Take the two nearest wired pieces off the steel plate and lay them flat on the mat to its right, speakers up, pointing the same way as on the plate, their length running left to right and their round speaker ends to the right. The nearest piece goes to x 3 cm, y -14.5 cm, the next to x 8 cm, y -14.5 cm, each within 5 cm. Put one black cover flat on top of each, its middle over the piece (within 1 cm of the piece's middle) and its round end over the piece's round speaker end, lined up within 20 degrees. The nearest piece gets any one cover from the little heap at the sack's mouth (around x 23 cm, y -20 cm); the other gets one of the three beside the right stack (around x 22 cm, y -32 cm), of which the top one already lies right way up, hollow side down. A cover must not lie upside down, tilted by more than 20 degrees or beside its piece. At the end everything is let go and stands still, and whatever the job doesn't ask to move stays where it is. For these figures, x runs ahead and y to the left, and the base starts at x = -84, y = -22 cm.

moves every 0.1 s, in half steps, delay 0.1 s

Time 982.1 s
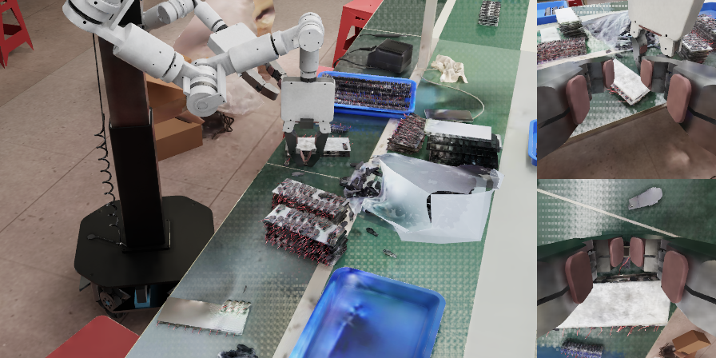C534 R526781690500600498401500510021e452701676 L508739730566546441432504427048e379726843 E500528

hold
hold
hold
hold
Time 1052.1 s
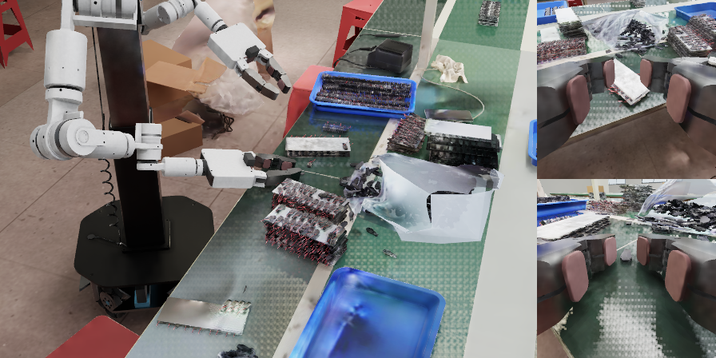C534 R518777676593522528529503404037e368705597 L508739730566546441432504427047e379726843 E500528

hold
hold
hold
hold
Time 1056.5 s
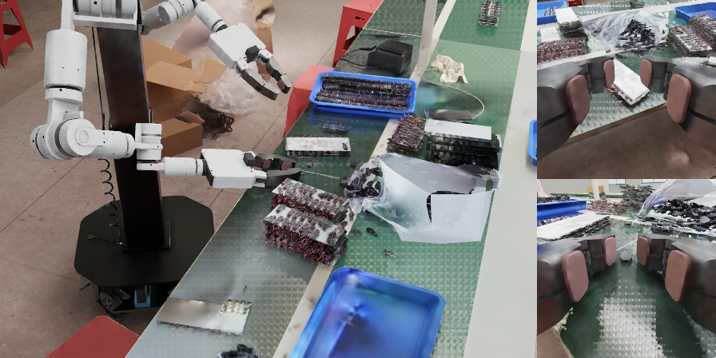C534 R518777676593522528529503404037e368705597 L508739730566546441432504427046e379726843 E500528

hold
hold
hold
hold
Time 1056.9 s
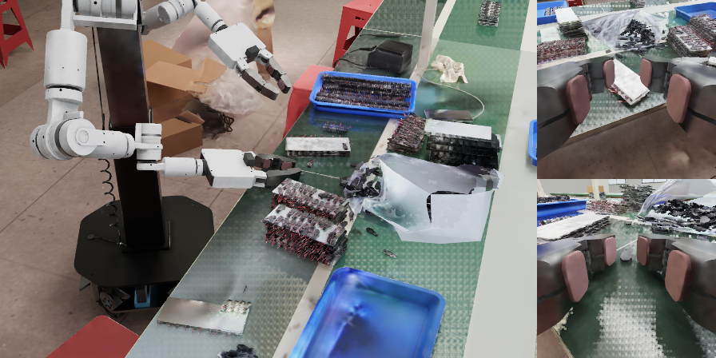C534 R518777676593522528529503404037e368705597 L508739730566546441432504427046e379726843 E500528

hold
hold
hold
hold
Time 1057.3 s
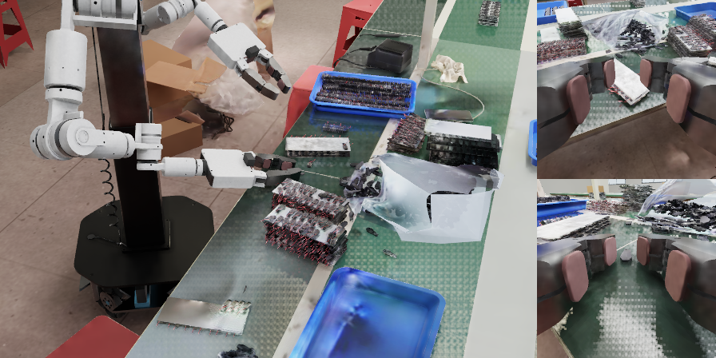C534 R518777676593522528529503404037e368705597 L508739730566546441432504427045e379726843 E500528

hold
hold
hold
hold
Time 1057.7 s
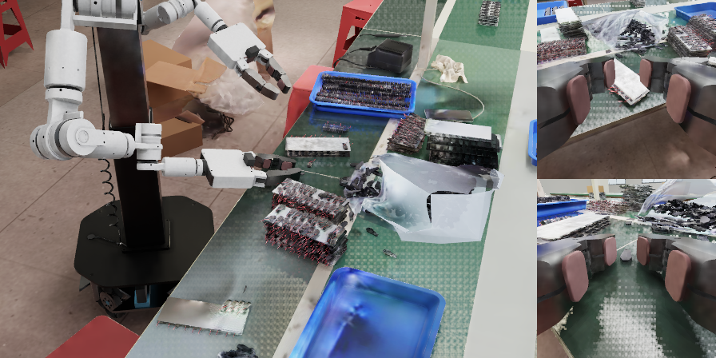C534 R518777676593522528529503404037e368705597 L508739730566546441432504427045e379726843 E500528

hold
hold
hold
hold
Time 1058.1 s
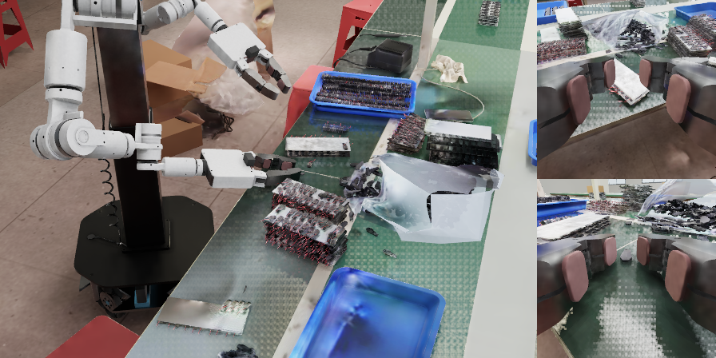C534 R518777676593522528529503404037e368705597 L508739730566546441432504427045e379726843 E500528

hold
hold
hold
hold
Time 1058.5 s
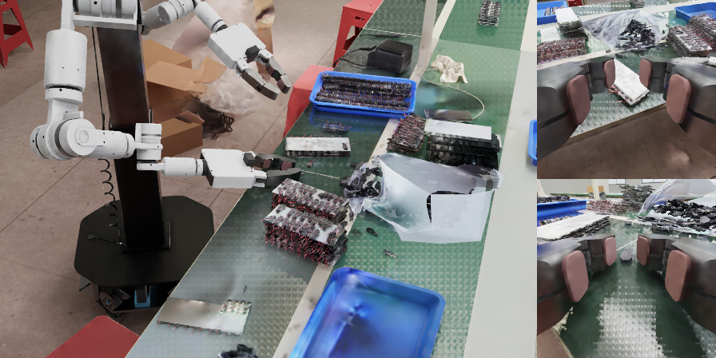C534 R518777676593522528529503404037e368705597 L508739730566546441432504427045e379726843 E500528

hold
hold
hold
hold
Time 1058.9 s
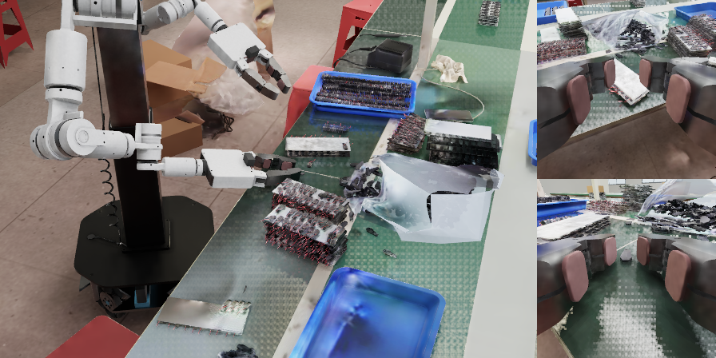C534 R518777676593522528529503404037e368705597 L508739730566546441432504427046e379726843 E500528

hold
hold
hold
hold
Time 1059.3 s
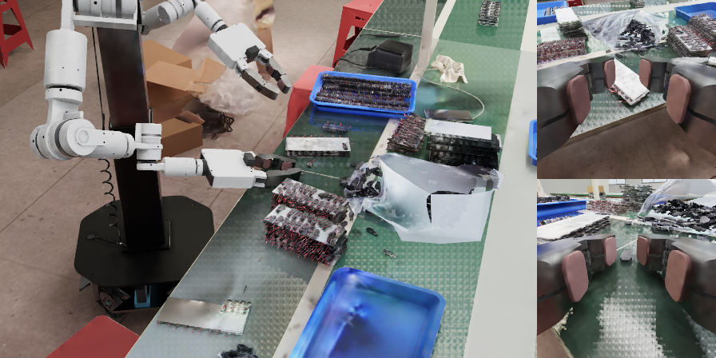C534 R518777676593522528529503404037e368705597 L508739730566546441432504427046e379726843 E500528

hold
hold
hold
hold
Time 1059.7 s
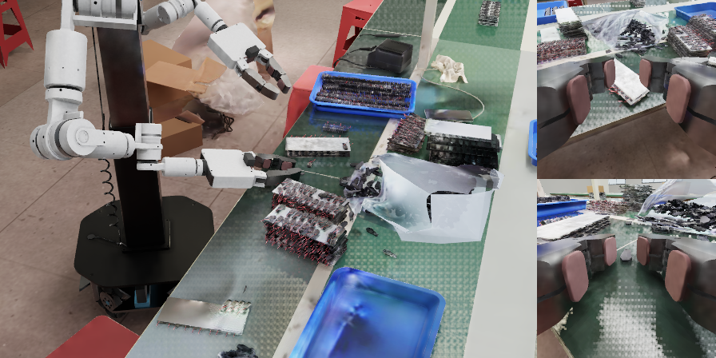C534 R518777676593522528529503404037e368705597 L508739730566546441432504427046e379726843 E500528

hold
hold
hold
hold
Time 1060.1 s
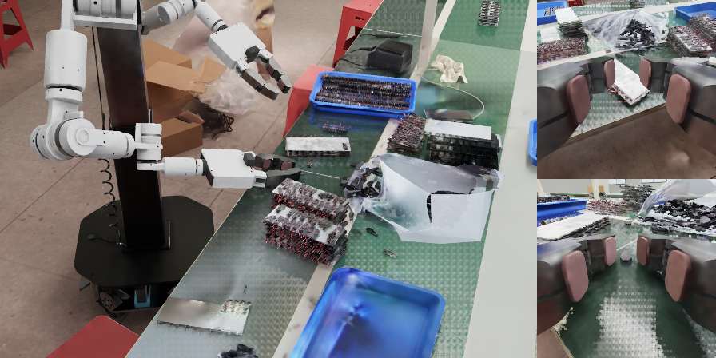C534 R518777676593522528529503404037e368705597 L508739730566546441432504427046e379726843 E500528

hold
hold
hold
hold
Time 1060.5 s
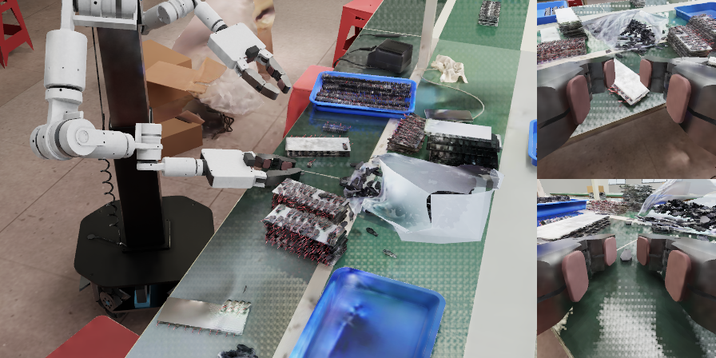C534 R518777676593522528529503404037e368705597 L508739730566546441432504427047e379726843 E500528

hold
hold
hold
hold
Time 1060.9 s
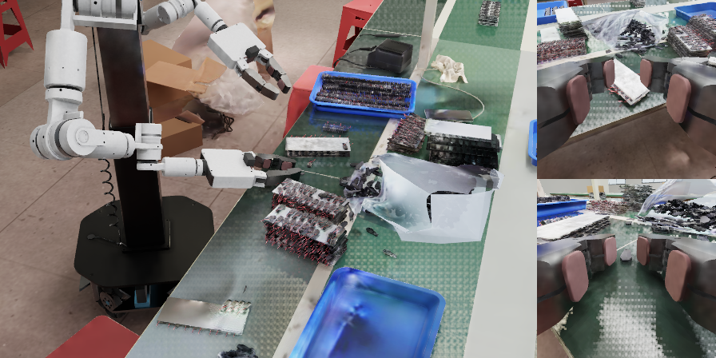C534 R518777676593522528529503404037e368705597 L508739730566546441432504427047e379726843 E500528

hold
hold
hold
hold
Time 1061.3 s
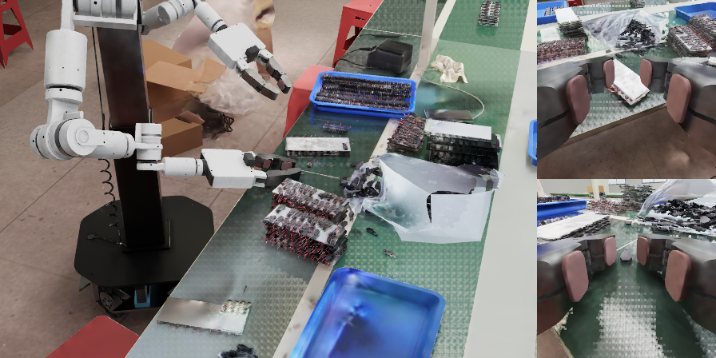C534 R518777676593522528529503404037e368705597 L508739730566546441432504427047e379726843 E500528

hold
hold
hold
hold
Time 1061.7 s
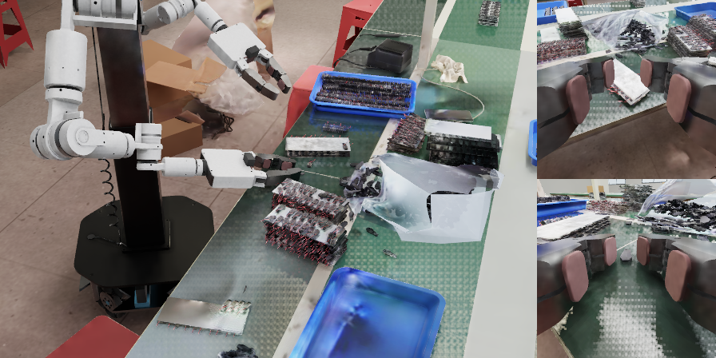C534 R518777676593522528529503404037e368705597 L508739730566546441432504427047e379726843 E500528

hold
hold
hold
hold
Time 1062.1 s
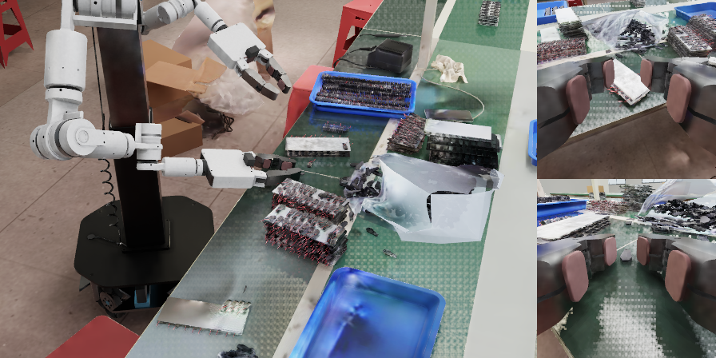C534 R518777676593522528529503404037e368705597 L508739730566546441432504427048e379726843 E500528

hold
hold
hold
hold
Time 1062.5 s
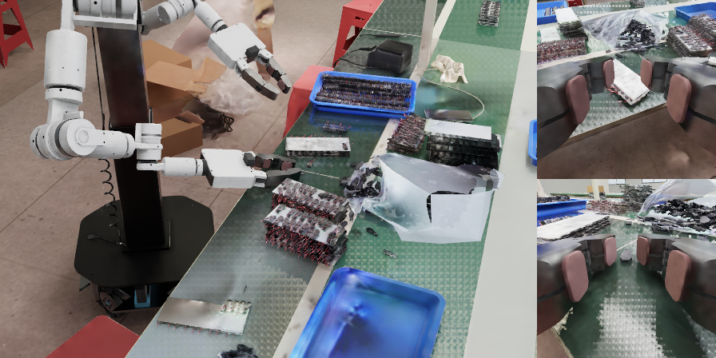C534 R518777676593522528529503404037e368705597 L508739730566546441432504427048e379726843 E500528

hold
hold
hold
hold
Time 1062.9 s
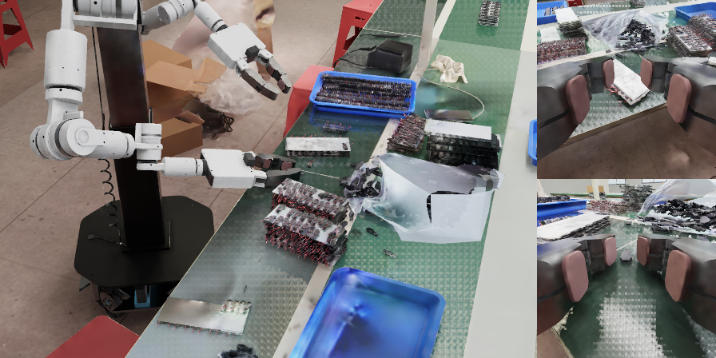C534 R518777676593522528529503404037e368705597 L508739730566546441432504427047e379726843 E500528

hold
hold
hold
hold
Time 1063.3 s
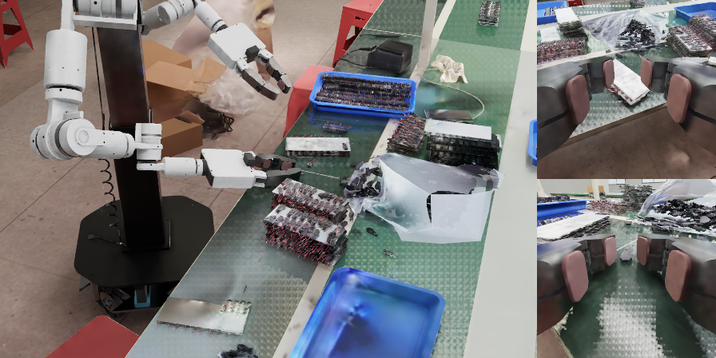C534 R518777676593522528529503404037e368705597 L508739730566546441432504427048e379726843 E500528

hold
hold
hold
hold
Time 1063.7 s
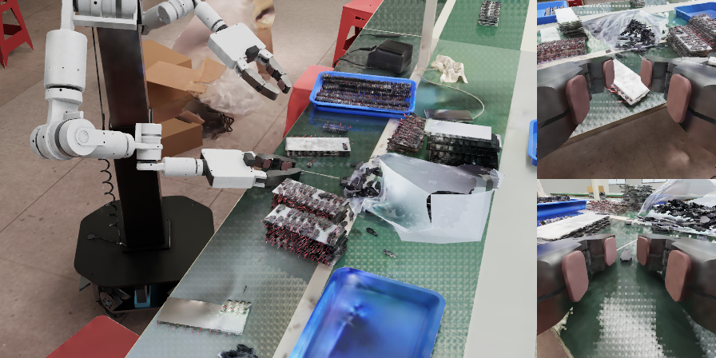C534 R518777676593522528529503404037e368705597 L508739730566546441432504427047e379726843 E500528

hold
hold
hold
hold
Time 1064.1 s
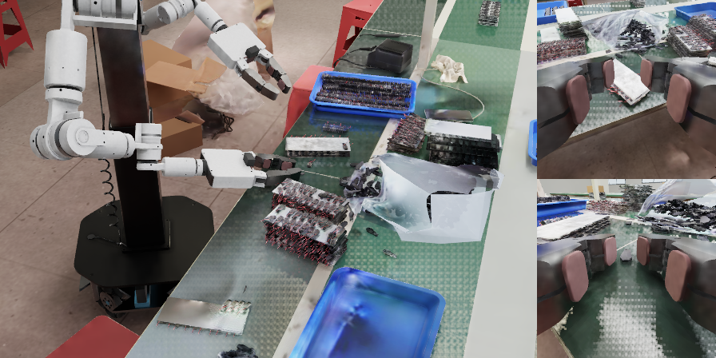C534 R518777676593522528529503404037e368705597 L508739730566546441432504427047e379726843 E500528

hold
hold
hold
hold
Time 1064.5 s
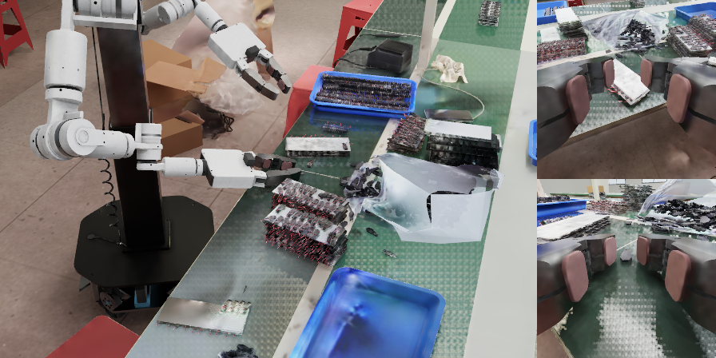C534 R518777676593522528529503404037e368705597 L508739730566546441432504427046e379726843 E500528

hold
hold
hold
hold
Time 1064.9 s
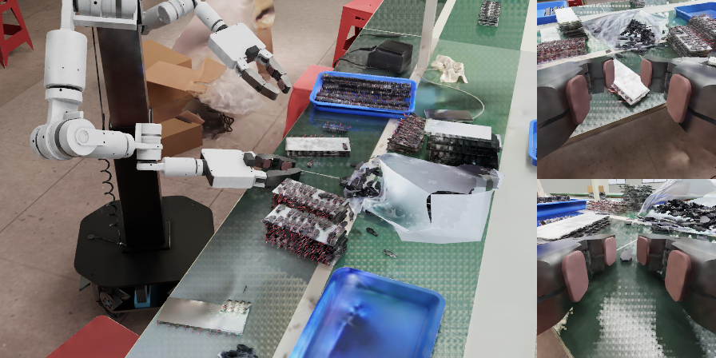C534 R518777676593522528529503404037e368705597 L508739730566546441432504427047e379726843 E500528

hold
hold
hold
hold
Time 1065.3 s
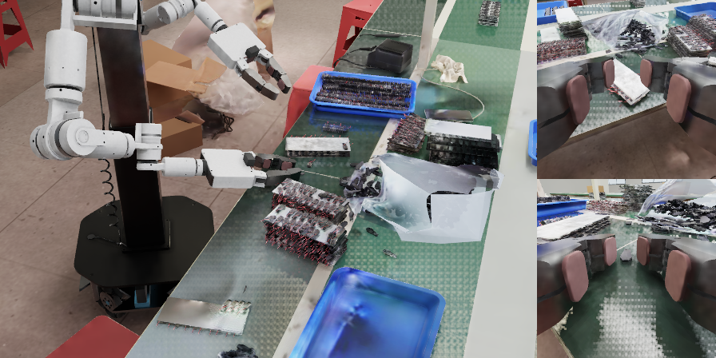C534 R518777676593522528529503404037e368705597 L508739730566546441432504427046e379726843 E500528

hold
hold
hold
hold
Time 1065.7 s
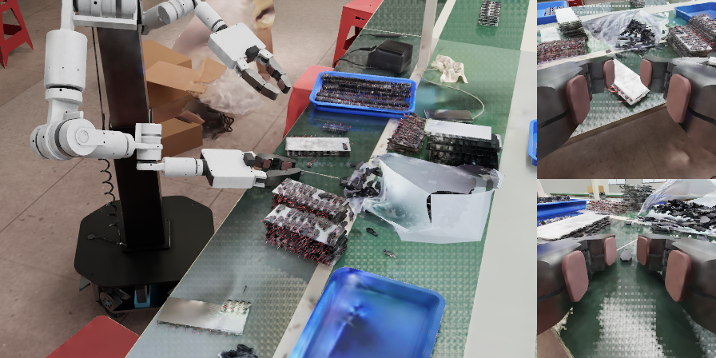C534 R518777676593522528529503404037e368705597 L508739730566546441432504427047e379726843 E500528

hold
hold
hold
hold
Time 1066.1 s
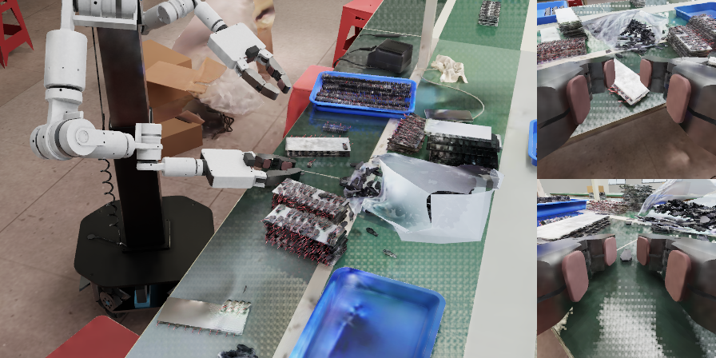C534 R518777676593522528529503404037e368705597 L508739730566546441432504427045e379726843 E500528

hold
hold
hold
hold
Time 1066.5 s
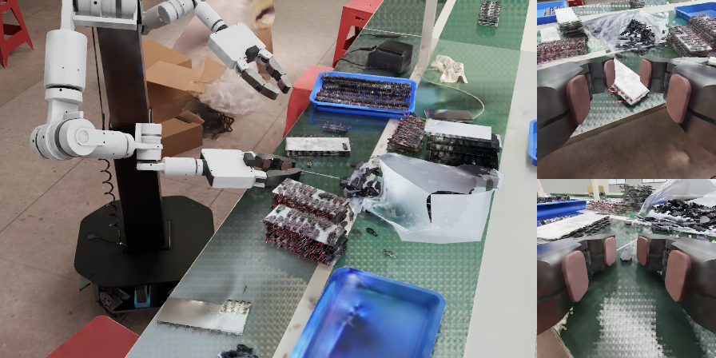C534 R518777676593522528529503404037e368705597 L508739730566546441432504427045e379726843 E500528

hold
hold
hold
hold
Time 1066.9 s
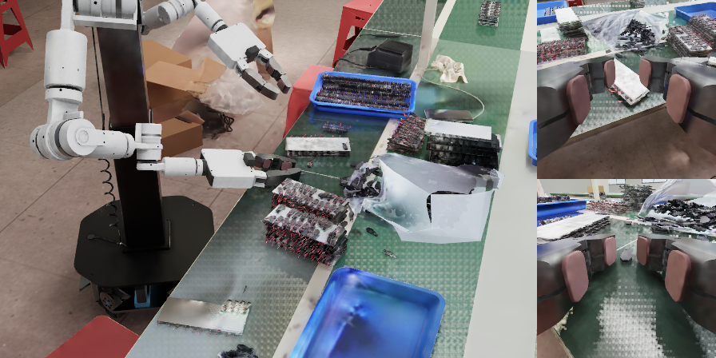C534 R518777676593522528529503404037e368705597 L508739730566546441432504427045e379726843 E500528

hold
hold
R500502500
R502502502
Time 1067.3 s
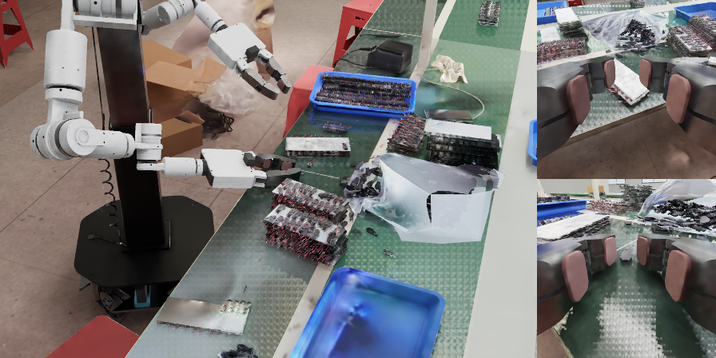C534 R518777675593522528528503404037e368705597 L508739730566546441432504427045e379726843 E500528

hold
R500502500
R500504500
hold
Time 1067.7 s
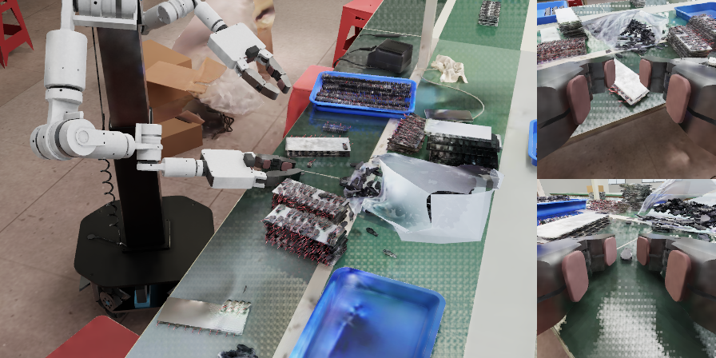C534 R518778676593522528528503404037e368705597 L508739730566546441432504427044e379726843 E500528

hold
hold
hold
hold
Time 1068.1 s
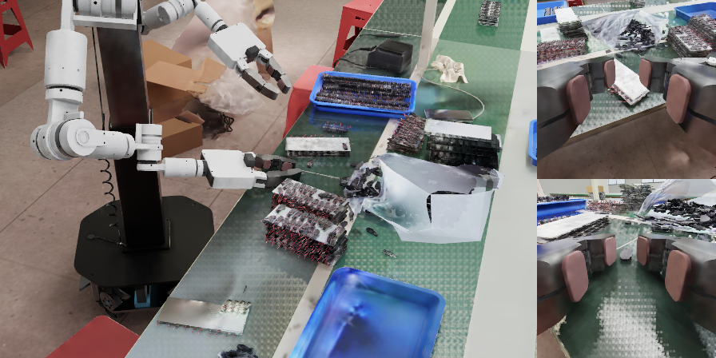C534 R518778675593522528528503404037e368705597 L508739730566546441432504427046e379726843 E500528

hold
hold
hold
hold
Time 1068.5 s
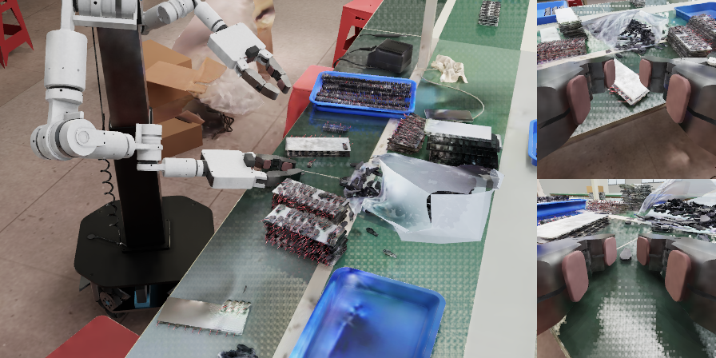C534 R518778675593522528528503404037e368705597 L508739730566546441432504427046e379726843 E500528

hold
hold
hold
hold
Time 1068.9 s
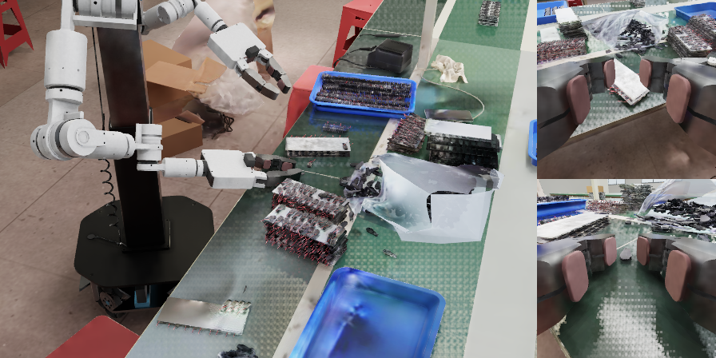C534 R518778675593522528528503404037e368705597 L508739730566546441432504427046e379726843 E500528

hold
hold
hold
hold
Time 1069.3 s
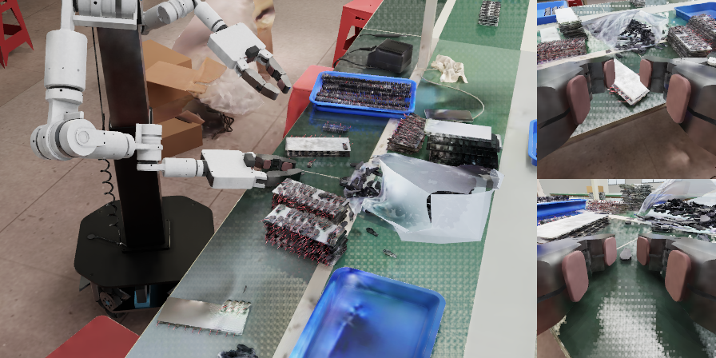C534 R518778675593522528528503404037e368705597 L508739730566546441432504427047e379726843 E500528

hold
hold
hold
hold
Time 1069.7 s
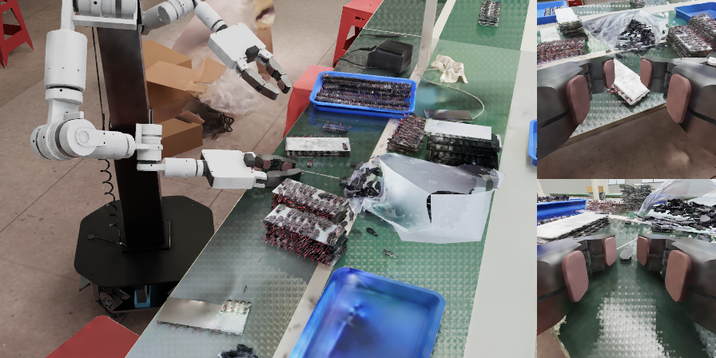C534 R518778675593522528528503404037e368705597 L508739730566546441432504427047e379726843 E500528

hold
hold
hold
hold
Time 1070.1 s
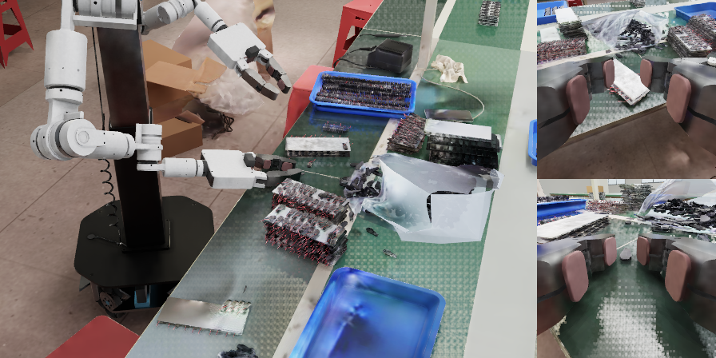C534 R518778675593522528528503404037e368705597 L508739730566546441432504427047e379726843 E500528

hold
hold
hold
hold
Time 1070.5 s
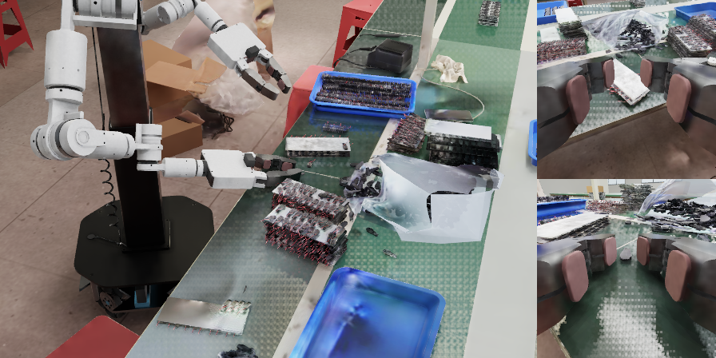C534 R518778675593522528528503404037e368705597 L508739730566546441432504427048e379726843 E500528

hold
hold
hold
hold
